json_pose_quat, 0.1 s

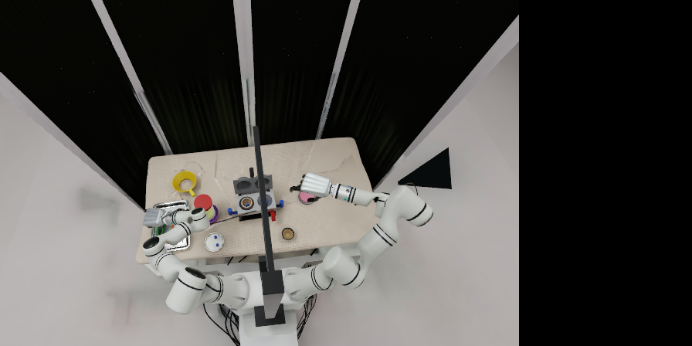R 330 -171 313, -9 50 -86, 36 82 44, 73, tips -21 76 135, -33 136 151, -43 76 115, -55 77 96, -72 81 90. L 400 474 95, 55 9 -83, 18 96 22, 41, tips 11 83 124, 31 118 153, 28 82 89, 43 83 79, 60 85 70. Camera -151 24 1340, 51 -3 -86, -9 -100 -2
{"right": {"position": [0.330, -0.171, 0.313], "rotation": [0.090, -0.166, -0.951, -0.246], "gripper": 0.073, "thumb": [-0.021, 0.076, 0.135], "index": [-0.033, 0.136, 0.151], "middle": [-0.043, 0.076, 0.115], "ring": [-0.055, 0.077, 0.096], "little": [-0.072, 0.081, 0.090]}, "left": {"position": [0.400, 0.474, 0.095], "rotation": [0.279, 0.118, 0.949, 0.084], "gripper": 0.041, "thumb": [0.011, 0.083, 0.124], "index": [0.031, 0.118, 0.153], "middle": [0.028, 0.082, 0.089], "ring": [0.043, 0.083, 0.079], "little": [0.060, 0.085, 0.070]}}

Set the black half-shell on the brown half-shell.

{"right": {"position": [0.322, -0.175, 0.320], "rotation": [0.095, -0.179, -0.944, -0.259], "gripper": 0.079, "index": [-0.033, 0.135, 0.151]}, "left": {"position": [0.431, 0.452, 0.136], "rotation": [0.294, 0.248, 0.917, 0.107], "gripper": 0.048, "thumb": [0.011, 0.084, 0.124], "index": [0.031, 0.117, 0.153]}}
